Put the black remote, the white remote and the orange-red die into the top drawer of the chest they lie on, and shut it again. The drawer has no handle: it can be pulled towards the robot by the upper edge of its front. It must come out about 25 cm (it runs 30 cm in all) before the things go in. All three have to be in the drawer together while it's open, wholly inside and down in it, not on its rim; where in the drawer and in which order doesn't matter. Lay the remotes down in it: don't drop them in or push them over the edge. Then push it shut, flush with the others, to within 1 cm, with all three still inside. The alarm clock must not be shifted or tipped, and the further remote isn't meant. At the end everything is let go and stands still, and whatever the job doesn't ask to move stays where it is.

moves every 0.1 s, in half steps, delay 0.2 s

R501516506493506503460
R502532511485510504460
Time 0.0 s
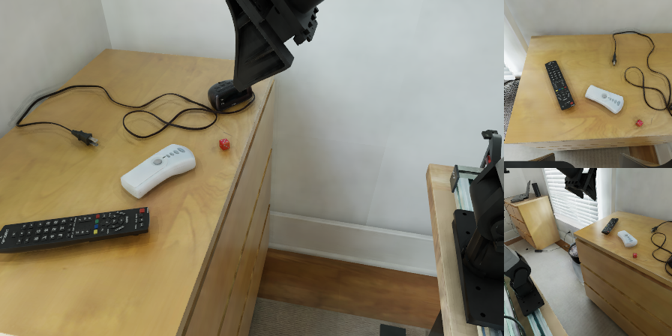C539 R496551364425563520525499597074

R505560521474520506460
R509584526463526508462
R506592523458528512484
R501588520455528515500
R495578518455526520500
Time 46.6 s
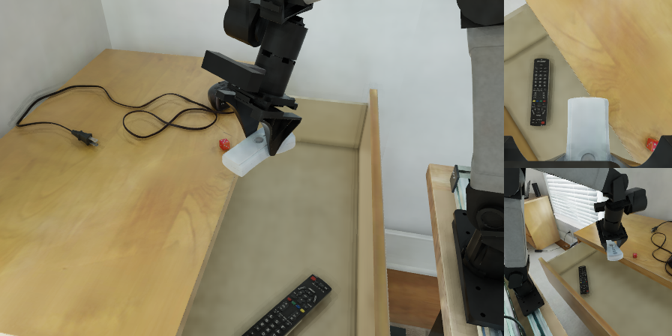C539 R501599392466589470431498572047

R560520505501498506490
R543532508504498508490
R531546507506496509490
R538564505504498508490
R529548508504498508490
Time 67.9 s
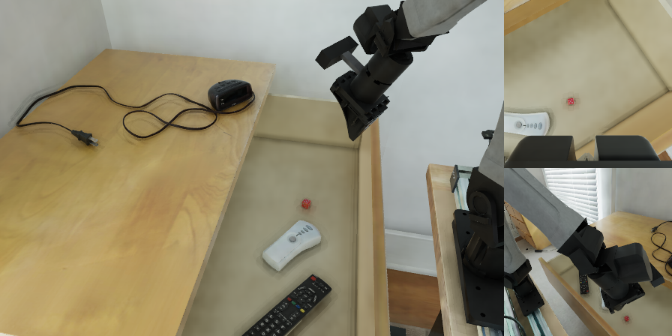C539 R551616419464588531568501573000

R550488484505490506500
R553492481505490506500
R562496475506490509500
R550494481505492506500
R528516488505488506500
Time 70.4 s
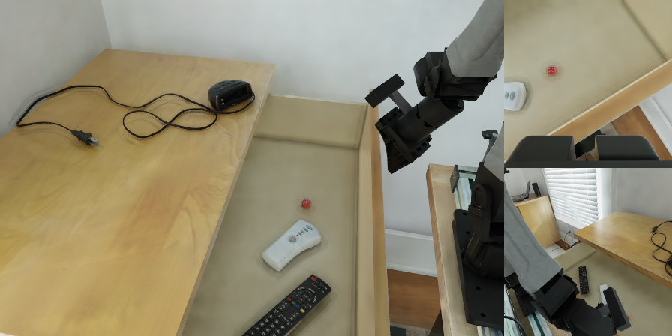C539 R570633415461585534568502574000

R494498501
hold
hold
hold
hold
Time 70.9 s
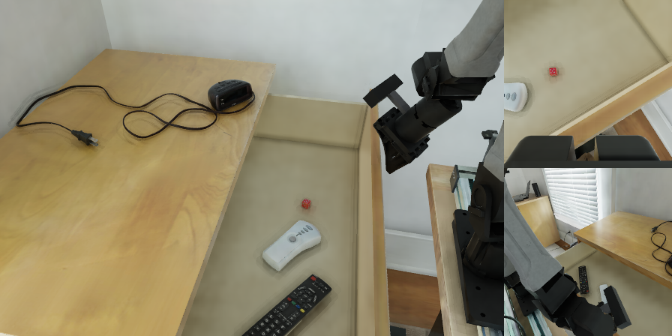C539 R569633415460585534567502574000

R488498504
R477498506
R467500509
R468500511
R457500516502498504500
R443498519505492511500
R422498524509486519500
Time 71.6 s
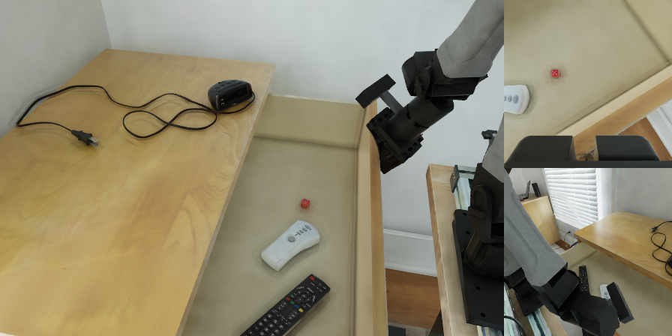C539 R565633415462586534568500574000

R403496527512480525500
R389496530514476532500
R378492532516472536500
R381490531516472536500
R379486530516472536500
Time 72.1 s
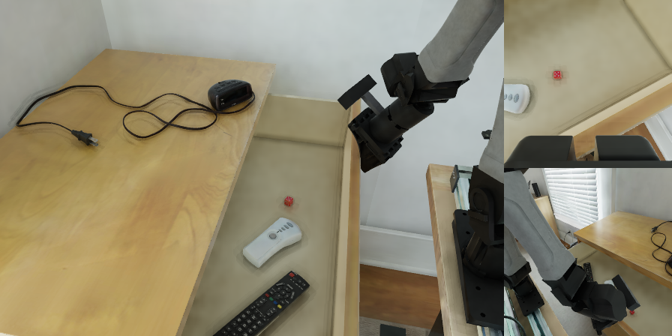C539 R553634418454581535561501579000

R379484530516472536500
R377482529515472538500
R377482529515470538500
R373478531517468539500
R371474532520468538500
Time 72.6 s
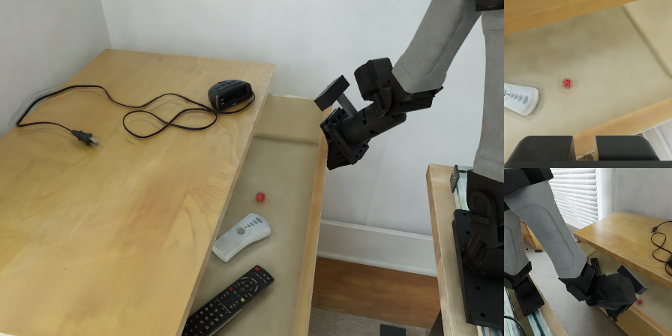C539 R536636422439571534550502586000

R369470533519476533500
R368470535513482526500
R381470531511488520500
R386470530509490516500
R389470530507494515500
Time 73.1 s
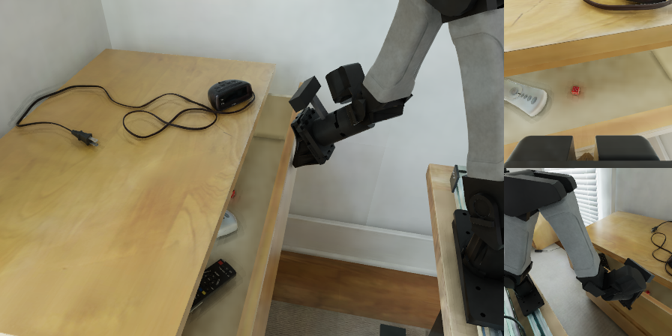C539 R518637426428562530540502591000

R402474529506496512500
R412474529506498512500
R426474526505498511500
R438476525506498509500
R450478523504498508500
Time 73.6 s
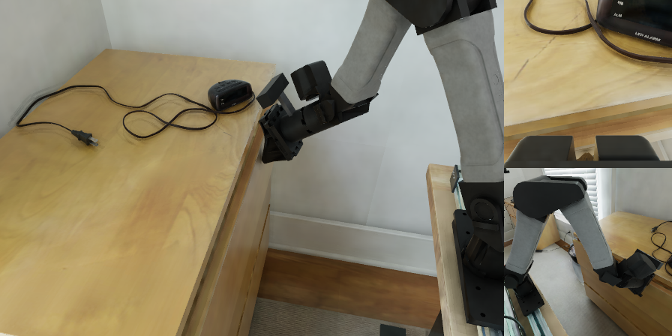C539 R503636428425560529538503592000

R456478521507498507500
R465478519507498507500
R466478520509498509500
R490478515509498509500
R513478509510496507500
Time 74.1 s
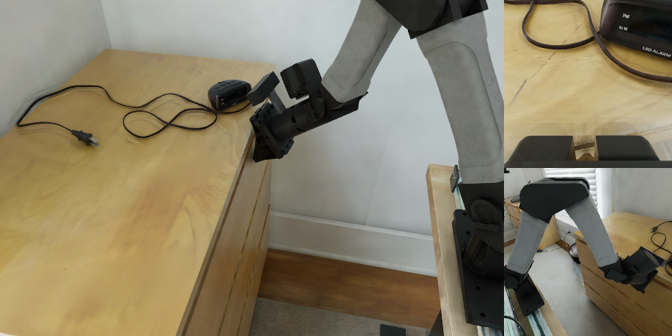C539 R500636429426560529539504592000

R541478504510496507540
R567476495508496506540
R580472500508498506540
R587444505509496504540
R589422501512494501527
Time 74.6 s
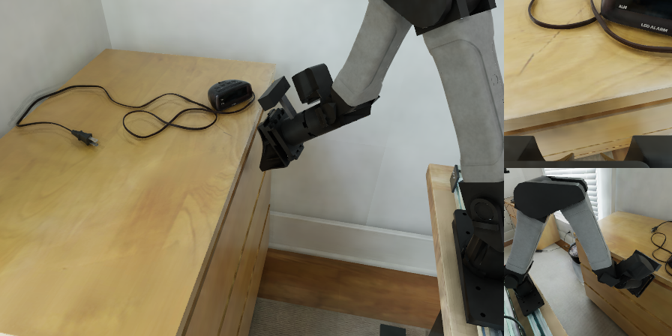C539 R509637425426560528540506592047

R580394497508492496516
R570382490502490490500
R551402482496490488500
R543426477490490486500
R532466476489494488500
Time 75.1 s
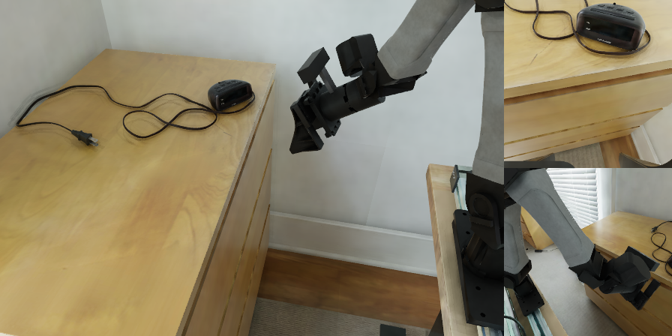C539 R524617427426559532540500592074

R523490477488494489500
R516500484492496494500
R512496494495498497500
R507488505
R505486506
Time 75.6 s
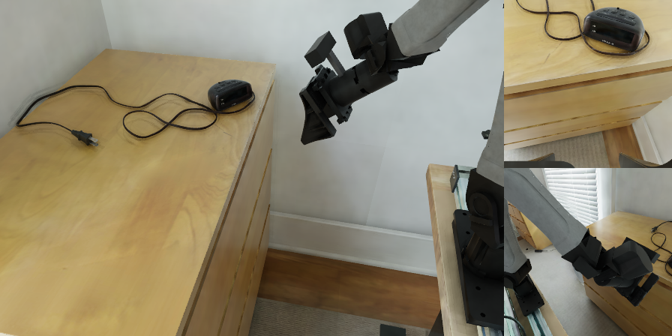C539 R527615423429565527538504592074

R503486510
R500486507
R499490504
R498492503
R499496502
